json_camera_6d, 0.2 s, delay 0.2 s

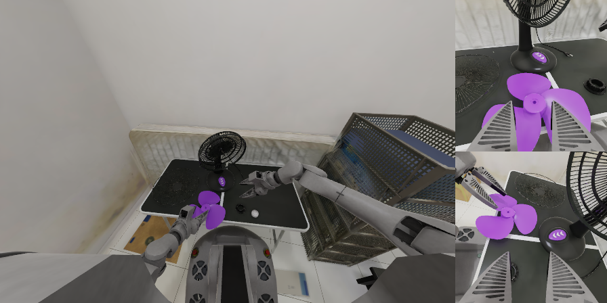R 84 227 756, -61 43 67, 8 -80 59, 70. L -154 338 742, 23 -1 97, 96 19 -22, 69. Base. Camera 811, 0 -78 -62
{"right": {"position": [0.084, 0.227, 0.756], "rotation": [-0.792, -0.413, -0.449, 0.080, -0.800, 0.594], "gripper": 0.070}, "left": {"position": [-0.154, 0.338, 0.742], "rotation": [0.180, -0.982, -0.051, 0.957, 0.186, -0.221], "gripper": 0.069}, "base": [0.000, 0.000, 0.000]}

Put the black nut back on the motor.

{"right": {"position": [0.083, 0.274, 0.776], "rotation": [-0.841, -0.452, -0.299, 0.133, -0.707, 0.695], "gripper": 0.071}, "left": {"position": [-0.154, 0.338, 0.742], "rotation": [0.181, -0.982, -0.051, 0.957, 0.188, -0.220], "gripper": 0.070}, "base": [0.000, 0.000, 0.000]}
